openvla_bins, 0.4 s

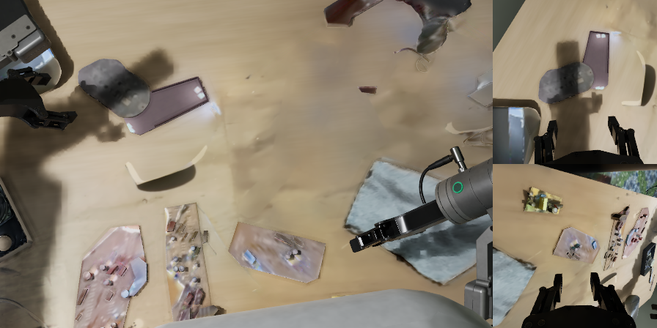R 171 109 796, -58 41 70, -75 7 -66, 37. L -281 -97 838, 46 -11 88, 60 77 -21, 67. Camera 920, 0 -27 -96

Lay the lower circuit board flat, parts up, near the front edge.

done
